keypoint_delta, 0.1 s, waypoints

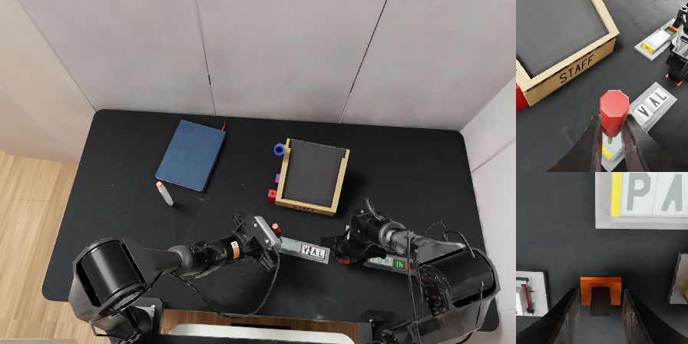R 247 989 201, -1 100 -9, 98 0 -20, 31. L 48 899 240, 74 54 40, 55 -16 -82, 14. Camera 1012, 1 91 41, 100 -1 0

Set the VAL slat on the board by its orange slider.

R499499500531501494471501507 L493515494480523504494518482
